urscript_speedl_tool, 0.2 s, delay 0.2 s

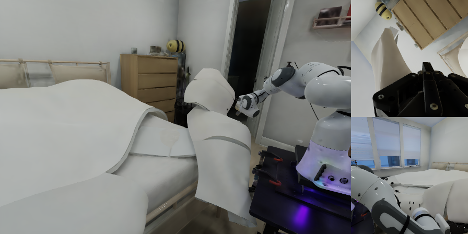R 467 296 1511, -47 -16 87, -65 73 -22, 0. Camera 561, 2 32 95, 100 -6 0

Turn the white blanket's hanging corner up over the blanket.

speedl(in_tool([-0.151, -0.071, 0.033, 0.06, -0.14, -0.39]), a=5)
rq_move(255)
